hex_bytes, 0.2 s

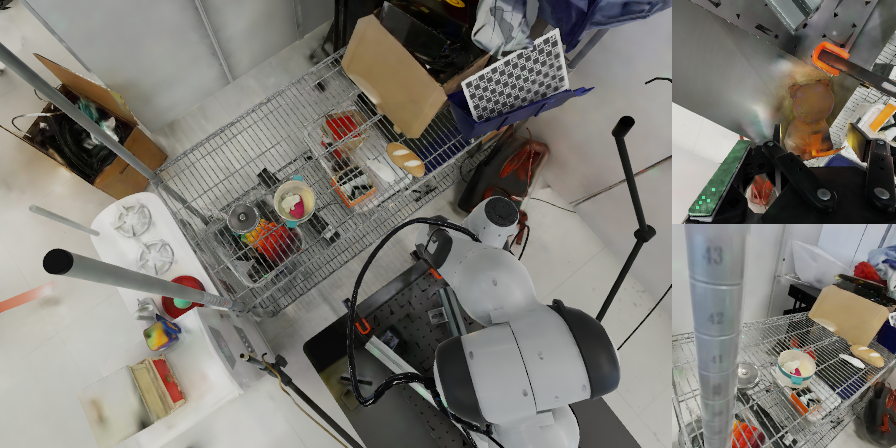R 345 1195 212, 3 100 -5, -89 5 44, 70. Camera 1271, 0 97 23, 100 0 0

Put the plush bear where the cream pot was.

7FB8017FF8078077FE359
